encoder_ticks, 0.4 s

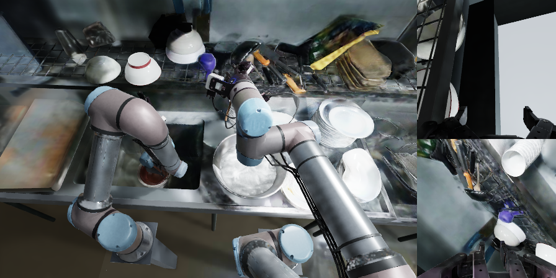R joints 105 -112 120 -168 -95 -41, 467 -63 513, 93 16 -32, -34 67 -65, 27. L joints 66 -47 130 -165 63 -64, 535 339 306, 30 36 88, -95 1 32, 87. Camera -131 -24 1002, 55 4 -83, 6 -100 -1
3241,769,3409,137,969,1577,27,2797,1512,3524,171,2761,1323,87

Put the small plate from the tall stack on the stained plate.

2996,768,3515,94,1104,1826,27,2797,1512,3524,171,2761,1323,87
